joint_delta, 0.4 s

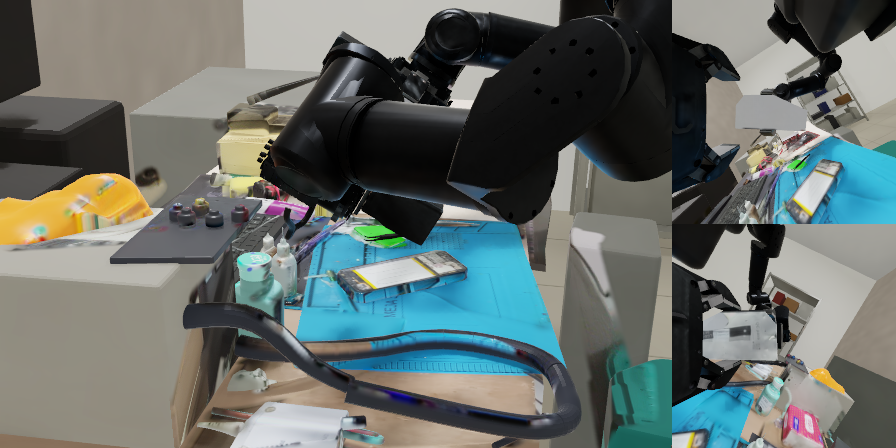R joints 19 -8 4 -119 -23 67 70, 234 -3 224, 1 100 0, 51 0 -86, 77. L joints 7 45 -22 -111 -107 -43 47, 264 59 241, 0 -100 0, 50 0 -87, 95. Camera 56 1077 524, 21 -91 -37, -98 -22 0

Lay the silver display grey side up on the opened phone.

R500499500501501500501485 L487475484498493498480499
